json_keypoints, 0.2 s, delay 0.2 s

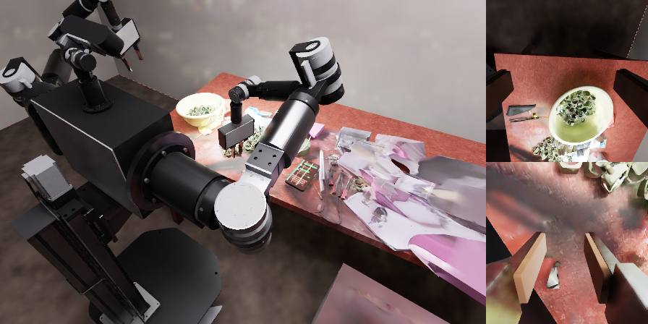R 418 -106 74, 7 6 -100, 96 -29 5, 29. L 426 455 314, 21 3 -98, 96 19 21, 74. Camera -273 -624 872, 58 41 -70, 58 -82 0
{"right": {"points": [408.8, -113.4, 193.7, 394.0, -98.9, 72.9, 441.0, -113.2, 75.5]}, "left": {"points": [401.6, 451.3, 431.0, 471.5, 464.3, 323.6, 381.4, 446.0, 303.9]}}

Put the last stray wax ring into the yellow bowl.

{"right": {"points": [383.6, -167.9, 171.1, 361.3, -159.5, 50.9, 407.4, -176.4, 51.2]}, "left": {"points": [401.5, 451.2, 430.9, 471.3, 464.2, 323.4, 381.6, 446.1, 303.7]}}
